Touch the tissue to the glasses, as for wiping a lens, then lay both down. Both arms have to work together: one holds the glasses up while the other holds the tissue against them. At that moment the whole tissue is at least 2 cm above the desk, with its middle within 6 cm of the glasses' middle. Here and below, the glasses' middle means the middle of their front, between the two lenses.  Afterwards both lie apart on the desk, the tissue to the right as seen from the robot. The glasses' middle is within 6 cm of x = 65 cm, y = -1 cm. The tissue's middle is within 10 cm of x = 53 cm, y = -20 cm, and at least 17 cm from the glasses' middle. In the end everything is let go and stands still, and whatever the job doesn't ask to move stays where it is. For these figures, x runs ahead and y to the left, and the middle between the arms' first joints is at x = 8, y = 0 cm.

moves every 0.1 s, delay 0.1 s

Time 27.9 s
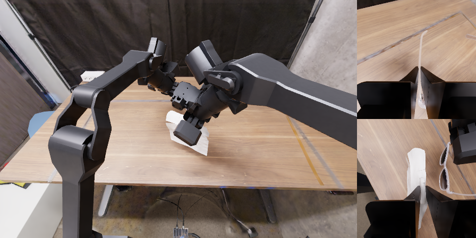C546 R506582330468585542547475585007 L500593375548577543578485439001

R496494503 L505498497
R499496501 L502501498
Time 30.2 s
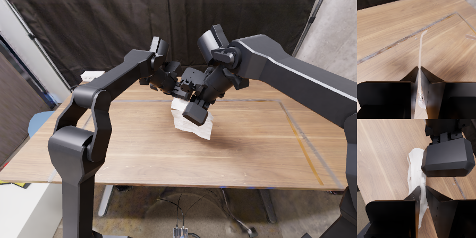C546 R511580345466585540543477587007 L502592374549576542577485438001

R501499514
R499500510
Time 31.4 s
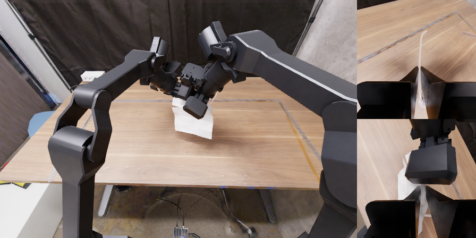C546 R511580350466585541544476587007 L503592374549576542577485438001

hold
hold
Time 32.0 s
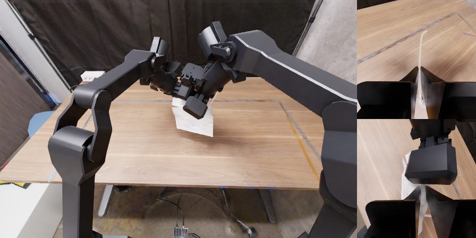C546 R511580350466585541544476587007 L503592374549576542577485438001

hold
hold
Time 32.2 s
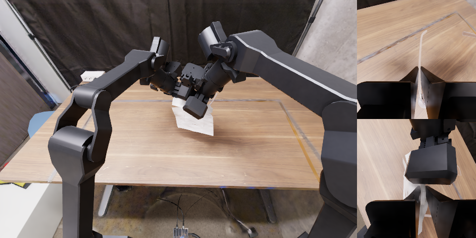C546 R511580350466585541544476587007 L503592374549576542577485438001

hold
hold
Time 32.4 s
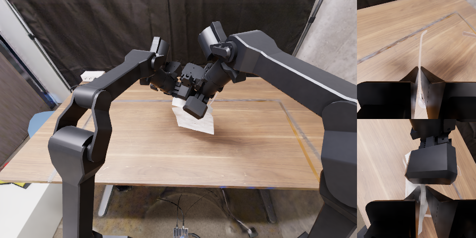C546 R511580350466585541544476587007 L503592374549576542577485438001

hold
hold
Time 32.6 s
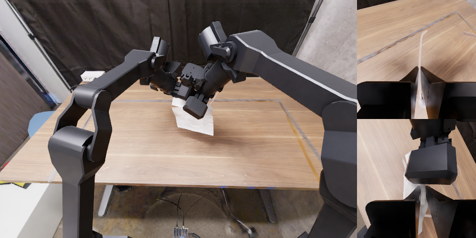C546 R511580350466585541544476587007 L503592374549576542577485438001

hold
hold
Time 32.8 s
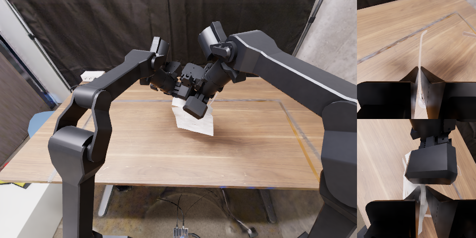C546 R511580350466585541544476587007 L503592374549576542577485438001

hold
hold
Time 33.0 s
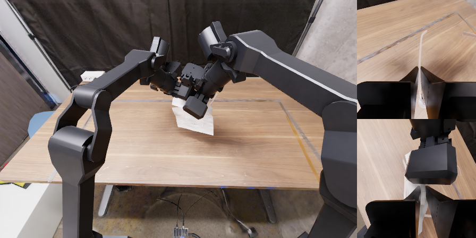C546 R511580350466585541544476587007 L503592374549576542577485438001

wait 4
R503502496 L499502502500498500499
R507503493 L498505503499497501499
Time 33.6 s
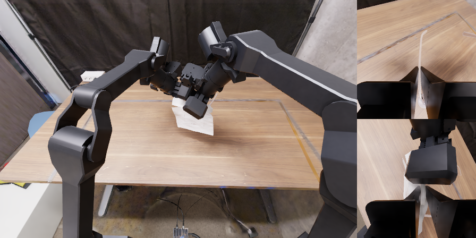C546 R512580350466585541544476587007 L502592374549576542577485438001

R515510484500501500494 L497509505499494502499
R522513477 L496513507499491502499
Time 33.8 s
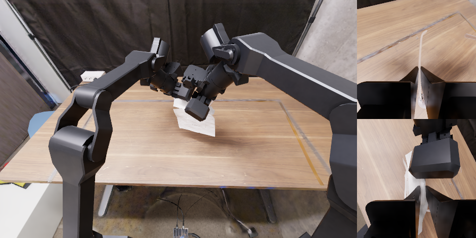C546 R514581347466585541544476586007 L502593375547577543579485440001

R529517470500503500494 L494520510499486503499
R532518466500503500494 L492524512499484503499
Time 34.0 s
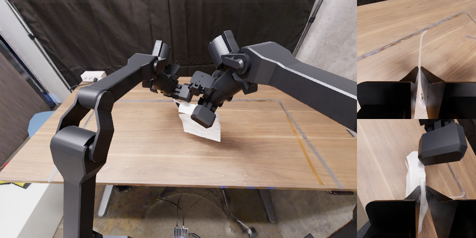C546 R518583343466584542545475586007 L501596376543578545583487445001

R536524476499507501494 L491527514498482504499
R538528487497511502494 L492529515498480504499
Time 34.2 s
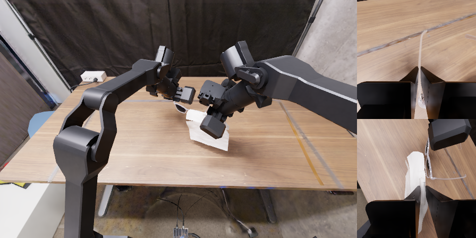C546 R527588335468584543549476584007 L499603379533580550590489458001

R538532506496516504494 L491529515498480505499
R537534519495519505494 L491529515498480505499
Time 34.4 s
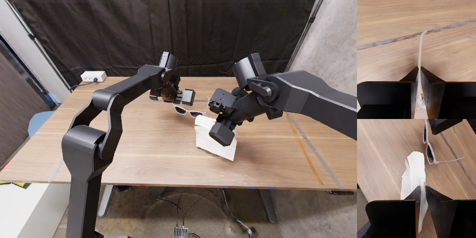C546 R535594335471585544557479579007 L497609382522582553596493472001

R537536526495521506494 L491527514498481504499
R536536527494522506494 L492524514498483503499
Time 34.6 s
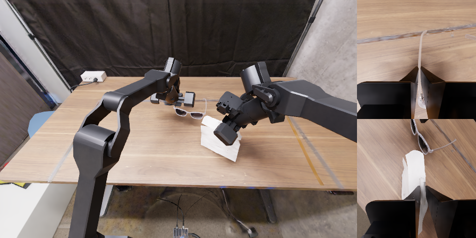C546 R541599340473585545567482573007 L496613384514583554598496481001

R536536526494522506494 L494521512499486503499
R535535526494521506494 L495518510499489503499
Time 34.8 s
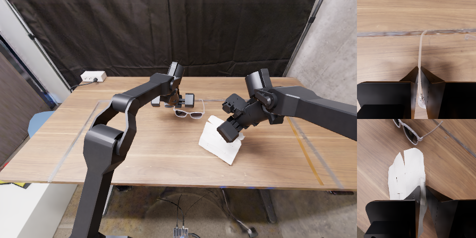C546 R549608346478586545580489559007 L493619387504584554600499495001

R535535526495521505494 L497514508500493502499
R536536526495521505494 L499511506500495501499
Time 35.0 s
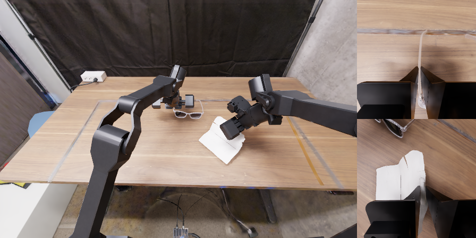C546 R556615351481587545588495547007 L493622389499584554600501500001

R532530523496517505494 L499508505500497500499
R529526520496514504494 L500507505500498500499
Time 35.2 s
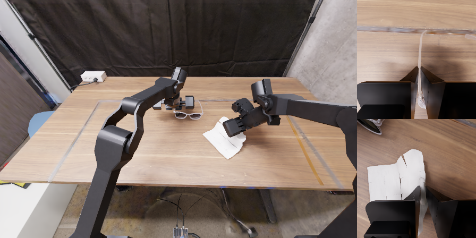C546 R563622356485588544594498535007 L493624390498584554600501502001

R524519515498509503494 L499506504500498500499
R521518510499506502494 L498506504500497501499
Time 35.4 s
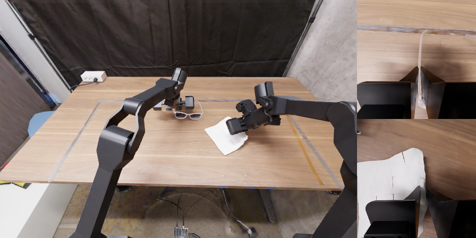C546 R567626358486589544596500530007 L492625391497584554600501503001

R516512506 L499505504
R511507504 L499504503
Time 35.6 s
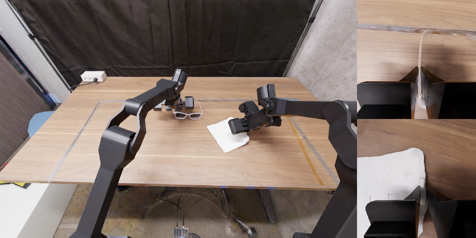C546 R571629360487589544597502526007 L492626391496584554600502505001

R504503501 L500503502
hold
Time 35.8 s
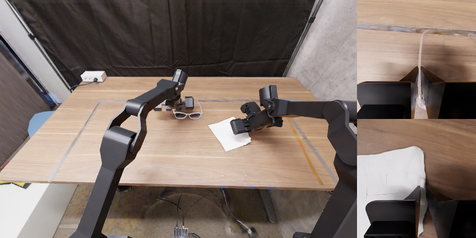C546 R573630361487589544597502525007 L492627392495584554600502505001

hold
hold
